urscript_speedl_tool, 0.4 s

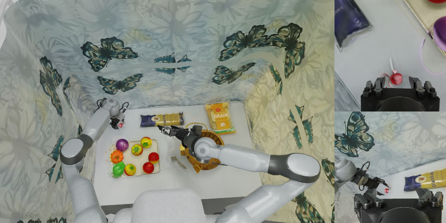R -36 1098 405, -60 57 55, 76 62 19, 89. L -340 1365 513, 0 100 0, -51 0 -86, 56. Camera 1386, -2 91 41, 100 2 0

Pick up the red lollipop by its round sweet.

speedl(in_tool([0.000, 0.000, 0.000, 0.00, 0.00, 0.00]), a=5) # right
rq_move(0) # right
speedl(in_tool([0.001, -0.001, 0.001, -0.01, 0.00, 0.00]), a=5) # left
rq_move(255) # left
